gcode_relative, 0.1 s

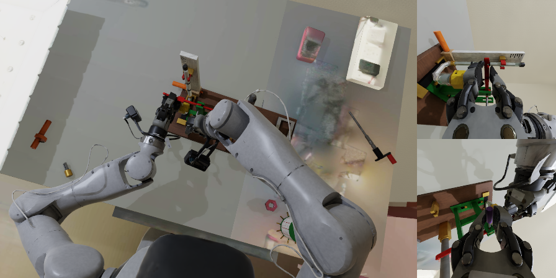R 441 109 182, 2 48 -88, 7 88 48, 13. L 525 201 174, 100 -9 -3, 3 0 100, 10. Camera 242 4 1031, 21 6 -98, 26 -97 0

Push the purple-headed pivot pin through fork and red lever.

T1 G91 G1 X0.6 Y0.0 Z-0.2 A0.0 B0.0 C0.0 S0.0
T2 G91 G1 X0.0 Y0.0 Z0.0 A0.0 B0.0 C0.0 S0.0
